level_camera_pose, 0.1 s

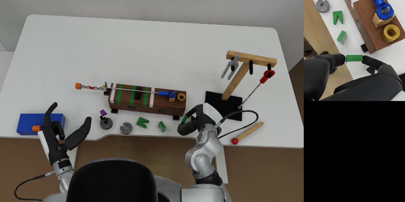R 159 777 321, -45 86 24, 49 1 87, 29, tips -10 88 192, -11 134 194, -17 98 120, -37 101 116, -58 102 120. L -227 732 320, 35 0 94, -93 -15 34, 102, tips -6 42 204, -4 162 209, 5 92 125, 26 97 121, 46 101 126. Camera 868, 5 89 45, 100 -5 0
R540694330455586524549501587029t500500500i500500500m500500500r500500500l500500500 L443683330535500594407485534102t500500500i500500500m500500500r500500500l500500500

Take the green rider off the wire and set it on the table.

R538700330457587525549500587012
